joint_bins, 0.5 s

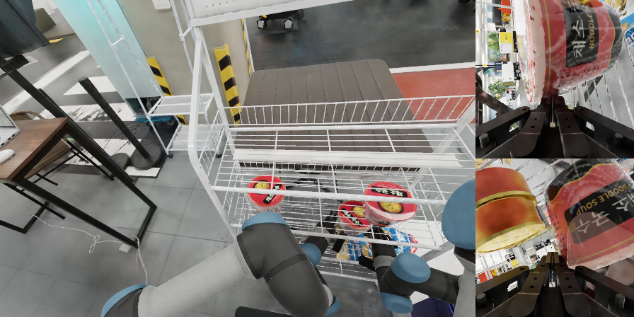R joints -193 -36 126 -72 84 23, 575 -314 490, 95 -10 -29, 22 89 41, 2. L joints -236 -8 82 -230 -66 -283, 624 -166 471, 80 -46 -38, -35 16 -92, 1. Camera 183 32 1400, 60 26 -75, 18 -97 -19

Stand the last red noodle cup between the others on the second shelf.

130 126 133 125 130 129 5 126 125 136 123 130 127 1
